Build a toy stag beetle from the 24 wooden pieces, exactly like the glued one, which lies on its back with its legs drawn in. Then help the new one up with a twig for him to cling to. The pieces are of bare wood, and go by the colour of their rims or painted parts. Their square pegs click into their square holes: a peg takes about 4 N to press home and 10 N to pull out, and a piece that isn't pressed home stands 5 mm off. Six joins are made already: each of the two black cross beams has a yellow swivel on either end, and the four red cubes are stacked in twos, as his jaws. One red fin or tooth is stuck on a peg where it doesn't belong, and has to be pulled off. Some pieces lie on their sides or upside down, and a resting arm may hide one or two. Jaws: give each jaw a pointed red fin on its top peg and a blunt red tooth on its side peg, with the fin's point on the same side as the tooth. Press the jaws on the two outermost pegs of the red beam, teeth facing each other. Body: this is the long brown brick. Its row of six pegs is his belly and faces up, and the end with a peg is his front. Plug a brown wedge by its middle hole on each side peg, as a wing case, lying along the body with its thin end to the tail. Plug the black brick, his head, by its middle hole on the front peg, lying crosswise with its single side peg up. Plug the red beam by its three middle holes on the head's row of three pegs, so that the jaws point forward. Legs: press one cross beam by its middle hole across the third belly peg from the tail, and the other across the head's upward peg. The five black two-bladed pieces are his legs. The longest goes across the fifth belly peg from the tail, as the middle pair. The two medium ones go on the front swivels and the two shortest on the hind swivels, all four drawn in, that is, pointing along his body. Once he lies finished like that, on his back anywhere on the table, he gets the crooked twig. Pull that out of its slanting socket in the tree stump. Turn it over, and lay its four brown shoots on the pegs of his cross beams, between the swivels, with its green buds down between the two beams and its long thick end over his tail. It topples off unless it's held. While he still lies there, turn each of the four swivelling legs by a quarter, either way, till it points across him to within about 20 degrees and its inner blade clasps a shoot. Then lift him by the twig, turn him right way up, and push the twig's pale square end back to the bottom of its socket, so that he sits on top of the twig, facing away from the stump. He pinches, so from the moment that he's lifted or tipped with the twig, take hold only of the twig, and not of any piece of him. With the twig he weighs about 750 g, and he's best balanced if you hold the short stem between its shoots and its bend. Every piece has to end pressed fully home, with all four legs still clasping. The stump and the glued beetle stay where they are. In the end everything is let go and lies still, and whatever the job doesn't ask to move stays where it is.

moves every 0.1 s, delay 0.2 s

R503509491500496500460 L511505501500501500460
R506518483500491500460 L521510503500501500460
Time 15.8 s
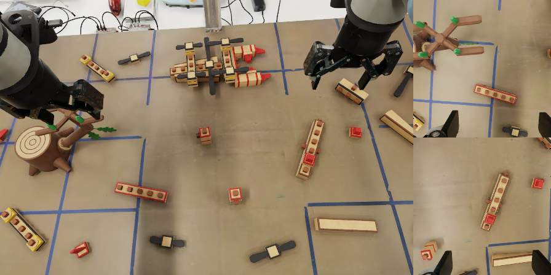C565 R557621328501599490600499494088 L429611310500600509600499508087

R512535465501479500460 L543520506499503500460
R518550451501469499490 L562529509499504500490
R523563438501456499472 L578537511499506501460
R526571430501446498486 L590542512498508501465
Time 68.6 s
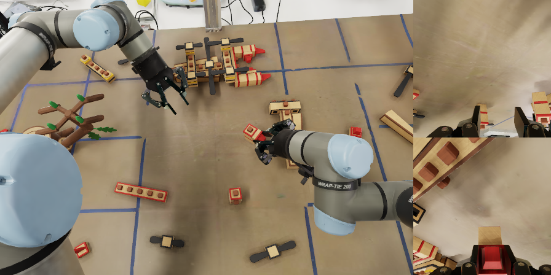C565 R525679329459578548438515423031 L463665348544574449583488555041

L380497522497526502500
L379500519498527502500
L379503516498527502500
L378507512498528502500
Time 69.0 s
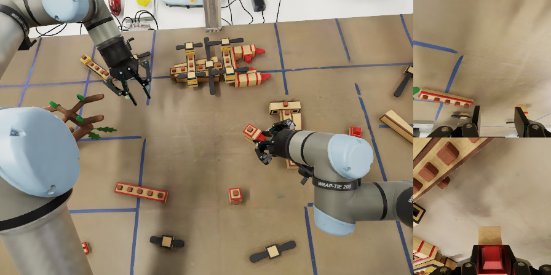C565 R525679329459578548438515423031 L434664354531573439593490536041

L378510509498528502500
L378514505498527503500
L378516502498527503500
L379520498498527503500
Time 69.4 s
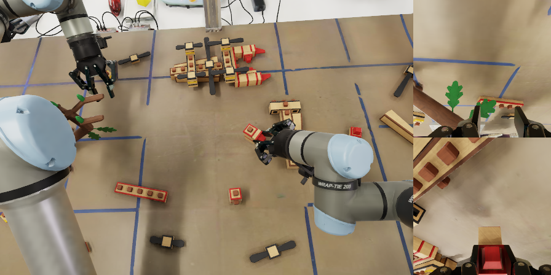C565 R525679329459578548438515423031 L405666357515573433599493514041

L380522495499526503500
L380525493499525503500
L381526491499525503500
L381527490499524503500
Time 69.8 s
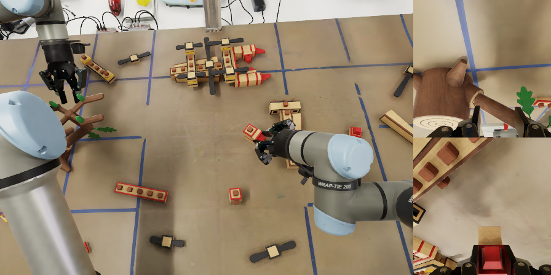C565 R525679329459578548438515423031 L376671356498572431600495492041

L381528490499523503500
L382527490499521503500
L383527490500519502500
L393525490500517502500
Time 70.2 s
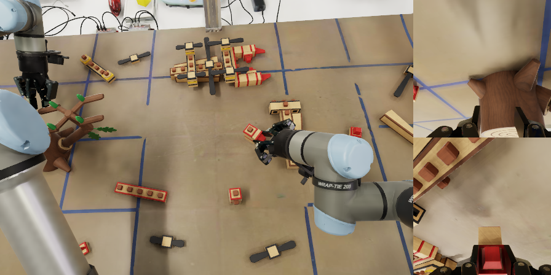C565 R525679329459578548438515423031 L347677354482571432596498472041

L403523491500514502500
L421519492500511501500
L436515493500508501500
L457511495500505501500
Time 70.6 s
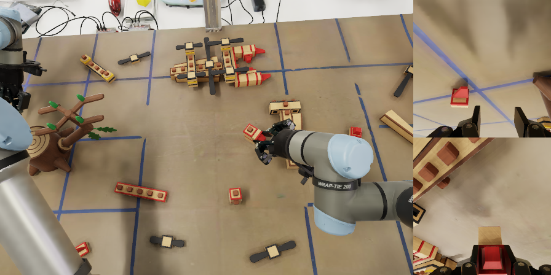C565 R525679329459578548438515423031 L322683352472571436591499459041

L473507497500503501500
L486504498
L493503499
L497502499
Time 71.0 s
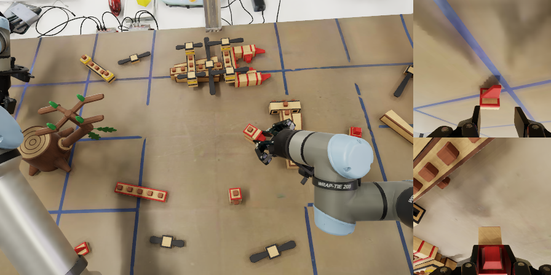C565 R525679329459578548438515423031 L312685351469571437590500455041

L498501499
hold
hold
hold
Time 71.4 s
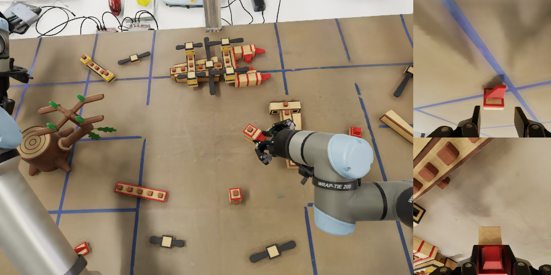C565 R525679329459578548438515423031 L311686351468571437589500455041

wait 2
R502494496
R503488492
R488487486499498501490
R471487481498496501490
R446491476498493502490
R424494472497490503490
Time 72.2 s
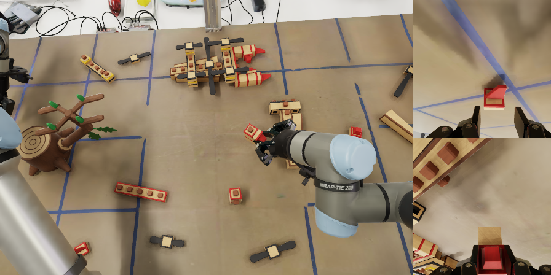C565 R524677327459578548439515423031 L311686351468571437589500455041

R409496470497488504490
R400499467496486504490
R395500466496485505490
R392500465496483505490
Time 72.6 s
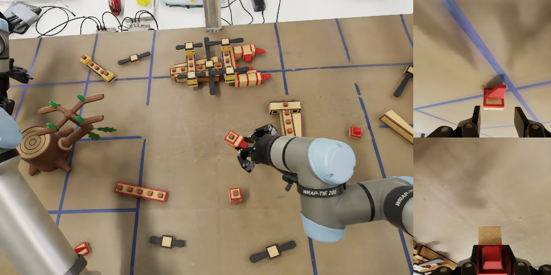C565 R505675320453577542445512417031 L311686351468571437589500455041

R391500465496483506490
R390500464496482507490
R390500464497482507490
R390500464497482507490
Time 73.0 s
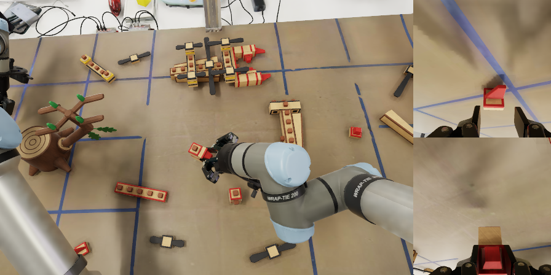C565 R480675312444576533457507410031 L311686351468571437589500455041

R392500465497483507490
R393501465497485506490
R403501468498487506490
R412501471498489505490
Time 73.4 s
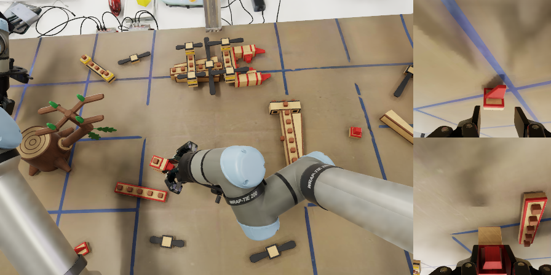C565 R453675304436573522470503405031 L311686351468571437589500455041

R429501476499492504490
R442500481499494503490
R461501487499496501490
R476501492
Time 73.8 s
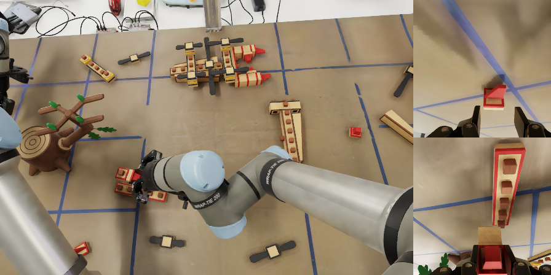C565 R433675298431571516478500402031 L311686351468571437589500455041

R487501495
R494501497
R497501499
hold
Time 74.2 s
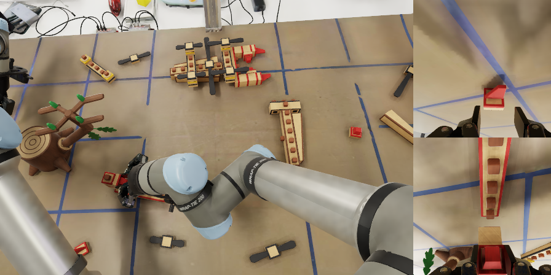C565 R427675296431571514480500402031 L311686351468571437589500455041

hold
hold
hold
hold
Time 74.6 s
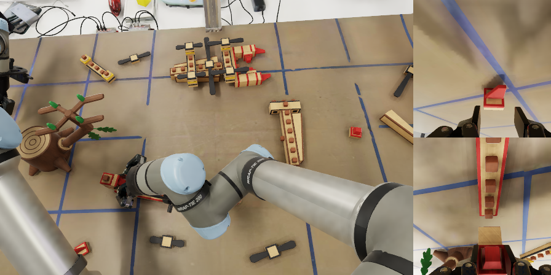C565 R427675296431571514480500402031 L311686351468571437589500455041

R501502500 L499503498
R501505500 L497506495500501499500
R501507499 L496508493
R501508499 L495510490
R501508500 L494511489
R501507500 L494511489499501500500
R500507500 L494511489
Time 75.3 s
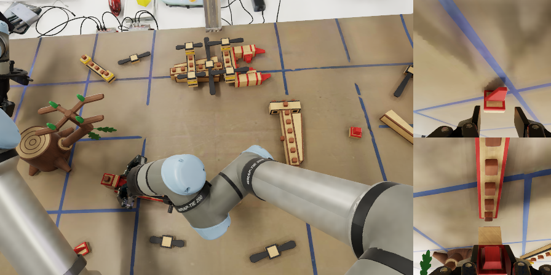C565 R427677295431571514480500402031 L310688349468571437589500454041

R500506500 L494511489
R500506500 L494511489
R500504500 L495509491
R500505500 L495509491
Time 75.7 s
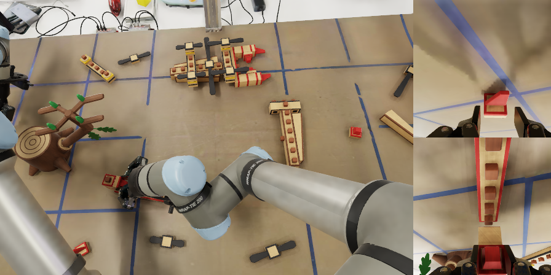C565 R427679295431571514480500402031 L309691347468571437589499454041

R501505500 L495509491
R501505500 L495510490
R501506500 L495511490
R500506500 L495511489
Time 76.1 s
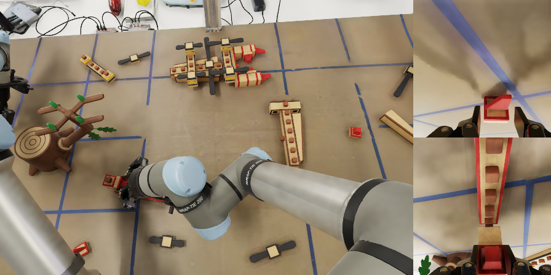C565 R427680295431571514480500402031 L308693345468571437589499454041

R500505500 L495511489
R500505500 L496508492
R500504500 L497506494
R500504500 L498503496
